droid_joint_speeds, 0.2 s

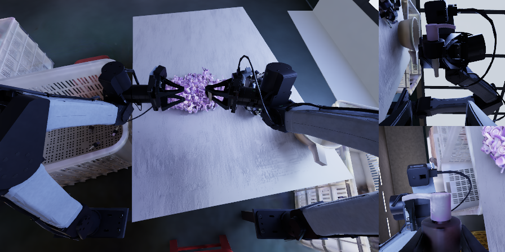R joints 16 98 49 32 -54 78, 377 -64 190, 33 93 -18, -9 -16 -98, 29. L joints -16 111 55 56 73 -90, 359 35 198, 0 -100 -1, 1 -1 100, 46. Camera 52 4 572, 46 0 -89, 1 -100 0

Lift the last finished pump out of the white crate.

[0.22, 0.30, 0.05, 0.62, 0.15, 0.30, 1.00, 0.00, 0.00, 0.00, 0.00, 0.00, 0.00, 0.53]
